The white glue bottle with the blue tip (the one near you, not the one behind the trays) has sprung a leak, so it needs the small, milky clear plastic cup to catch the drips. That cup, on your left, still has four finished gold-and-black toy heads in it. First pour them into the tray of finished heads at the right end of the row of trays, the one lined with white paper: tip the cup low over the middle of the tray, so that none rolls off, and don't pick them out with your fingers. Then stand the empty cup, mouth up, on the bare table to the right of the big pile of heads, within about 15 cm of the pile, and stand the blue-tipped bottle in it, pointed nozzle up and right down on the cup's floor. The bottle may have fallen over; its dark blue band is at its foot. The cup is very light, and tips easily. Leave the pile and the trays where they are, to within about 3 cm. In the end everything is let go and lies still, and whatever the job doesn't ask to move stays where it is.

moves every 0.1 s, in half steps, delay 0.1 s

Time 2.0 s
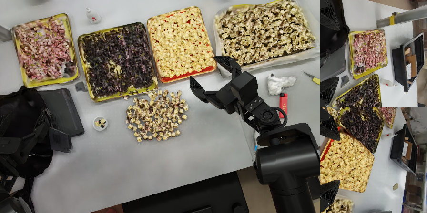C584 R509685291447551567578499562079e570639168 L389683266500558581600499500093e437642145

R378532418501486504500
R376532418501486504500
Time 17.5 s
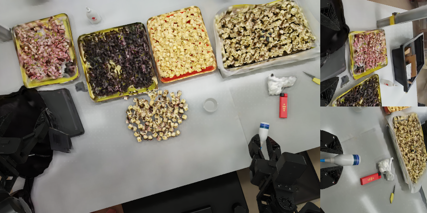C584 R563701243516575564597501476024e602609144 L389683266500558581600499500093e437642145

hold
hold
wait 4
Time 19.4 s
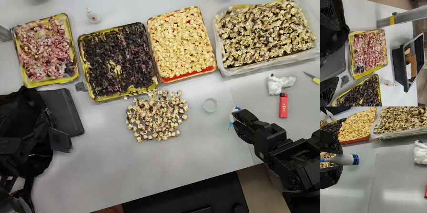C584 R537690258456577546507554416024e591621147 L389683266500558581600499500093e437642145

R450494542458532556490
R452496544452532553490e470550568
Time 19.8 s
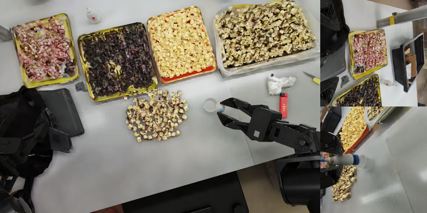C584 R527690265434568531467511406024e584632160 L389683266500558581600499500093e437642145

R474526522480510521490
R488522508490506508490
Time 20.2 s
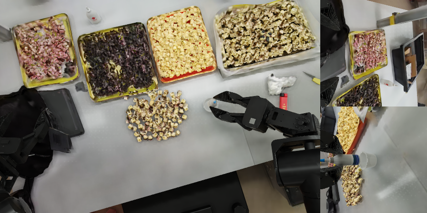C584 R524693268429564529462500407024e582635165 L389683266500558581600499500093e437642145

hold
R496502497
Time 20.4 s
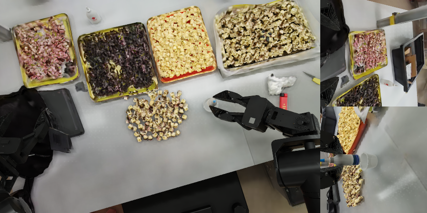C584 R524693269429564529462501407024e583634166 L389683266500558581600499500093e437642145

R496502497
hold
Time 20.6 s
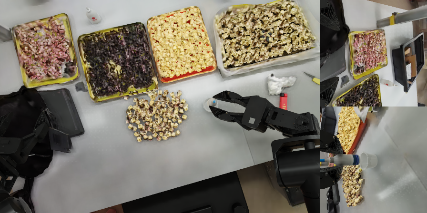C584 R524693268429564529462500407024e583634166 L389683266500558581600499500093e437642145

hold
hold
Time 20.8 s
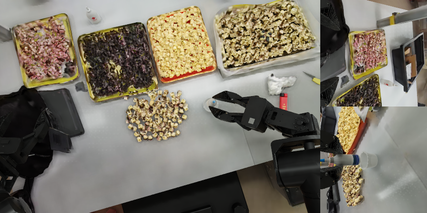C584 R524693268429564529462500407024e583634166 L389683266500558581600499500093e437642145

R500514500
R502528498
R502540498
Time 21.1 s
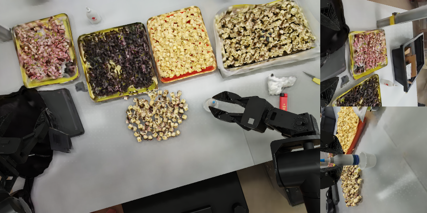C584 R524695268429565529462501407024e583634166 L389683266500558581600499500093e437642145

R502542500
R500534500
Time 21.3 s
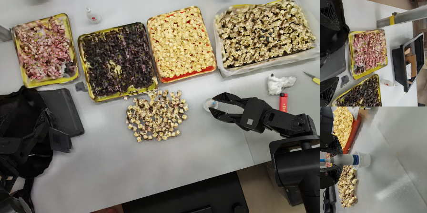C584 R524699268429565529462501407024e583634166 L389683266500558581600499500093e437642145

R500524500
R498510502
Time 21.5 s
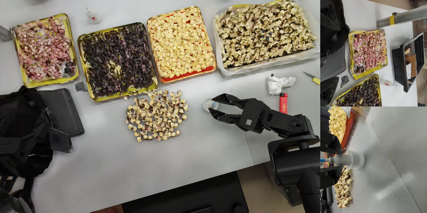C584 R524703268429565529462500407024e582635167 L389683266500558581600499500093e437642145

hold
R497498504
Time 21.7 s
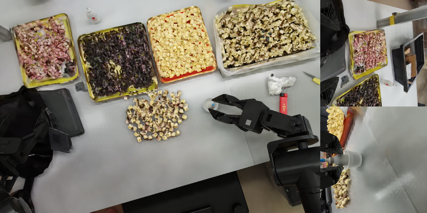C584 R524703267429565529462500407024e582635167 L389683266500558581600499500093e437642145

R499498504
hold
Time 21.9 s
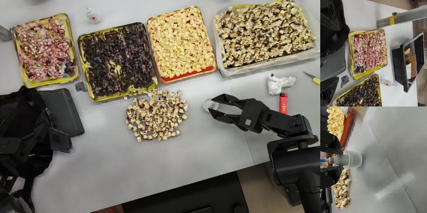C584 R524703268429565529462500407024e582635167 L389683266500558581600499500093e437642145

hold
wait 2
R500500500500500500531
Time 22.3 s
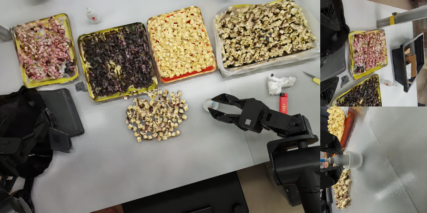C584 R524703268429564529462500407024e582635167 L389683266500558581600499500093e437642145

R500500500500500500531
R500498500500500500525
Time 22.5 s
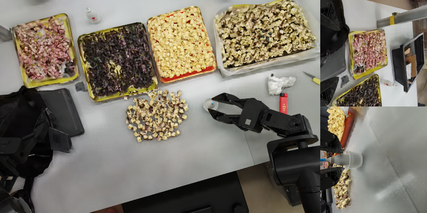C584 R524703268429564529462500407036e582635167 L389683266500558581600499500093e437642145

R500498500500500500510
R517484493
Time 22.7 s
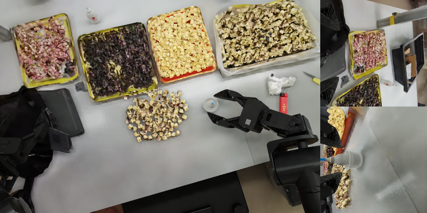C584 R524703268429564529462500407052e582635167 L389683266500558581600499500093e437642145

R535470486
R565442477
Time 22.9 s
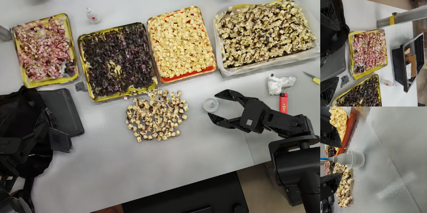C584 R527700267429564529463500407053e584634165 L389683266500558581600499500093e437642145

R580420469
R571428476
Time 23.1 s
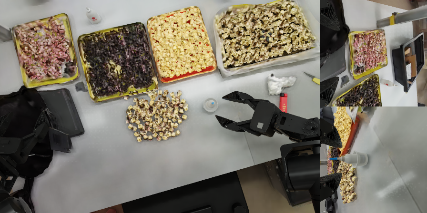C584 R534692264428564529463500407053e587631161 L389683266500558581600499500093e437642145

R552446483
R524472490e496496485
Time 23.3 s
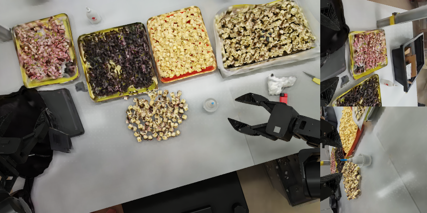C584 R539686262429564529462500407053e589629158 L389683266500558581600499500093e437642145

R511492496e489502494
hold
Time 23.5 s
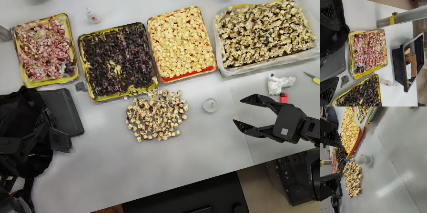C584 R540685261429564529463500407053e589628157 L389683266500558581600499500093e437642145

R504498503
hold
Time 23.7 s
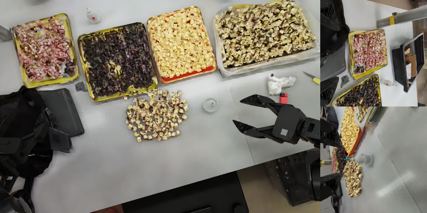C584 R540685261429564529462500407053e588629157 L389683266500558581600499500093e437642145

hold
hold
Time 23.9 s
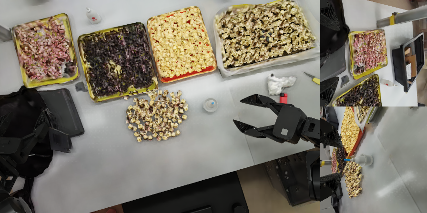C584 R540685261429564529462500407053e588629157 L389683266500558581600499500093e437642145

hold
hold
